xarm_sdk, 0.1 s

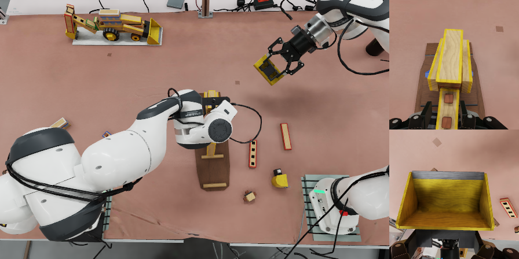R 470 -252 245, -37 66 -66, -68 -67 -29, 77. L 315 -17 109, 46 3 -89, 5 -100 -1, 44. Camera -49 27 1057, 31 3 -95, 0 -100 -3
right.set_servo_cartesian([469.9, -252.0, 245.0, -156.1, 44.2, -28.3])
right.set_gripper_position(732)
left.set_servo_cartesian([314.9, -16.7, 109.4, -179.5, -27.3, 2.5])
left.set_gripper_position(425)

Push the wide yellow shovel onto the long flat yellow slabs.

right.set_servo_cartesian([480.6, -212.2, 241.0, -156.2, 49.1, -31.1])
right.set_gripper_position(344)
left.set_servo_cartesian([315.0, -16.6, 109.3, -179.4, -27.3, 2.5])
left.set_gripper_position(426)
